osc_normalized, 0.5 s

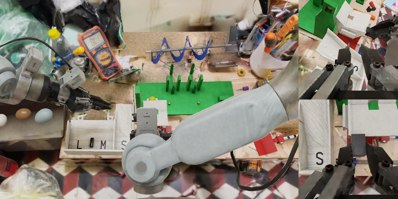R 365 57 102, 50 1 -86, 3 -100 0, 18. L 412 172 171, 3 -78 -63, -87 -33 36, 15. Camera 103 46 844, 44 1 -90, 1 -100 -1

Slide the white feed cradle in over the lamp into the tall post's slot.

[0.024, 0.021, -0.087, -0.001, -0.001, 0.001, 1.00, -0.006, 0.003, -0.006, 0.004, 0.002, -0.003, 0.66]
